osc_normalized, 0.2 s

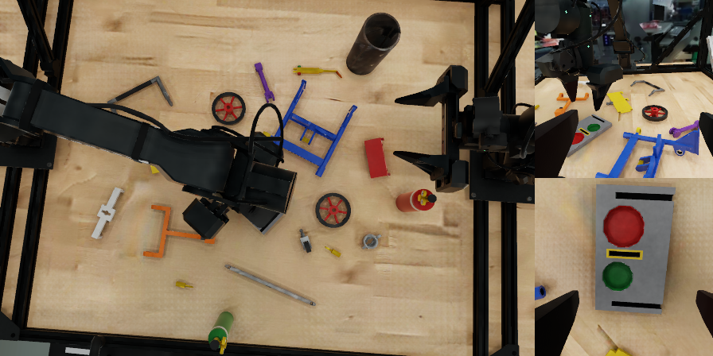R 89 -32 76, 4 11 -99, 80 -60 -4, 80. L -16 216 185, -1 -100 -6, -100 2 -6, 80. Camera 148 21 756, -12 -1 -99, -7 100 0

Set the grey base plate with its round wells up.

[0.033, 0.061, -0.042, -0.106, 0.031, -0.034, -1.00, 0.000, 0.000, 0.000, 0.000, 0.000, 0.000, -1.00]
